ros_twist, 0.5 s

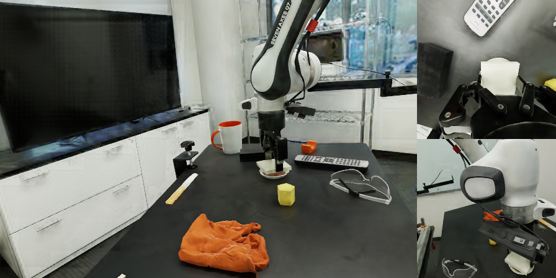R 459 -279 33, 0 0 -100, -44 90 0, 75. Camera 403 488 362, 29 -91 -29, -96 -27 -11

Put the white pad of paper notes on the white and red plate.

twist: {linear: {x: 0.000, y: -0.001, z: -0.007}, angular: {x: 0.00, y: 0.00, z: 0.00}}
gripper: {position: 0.035}
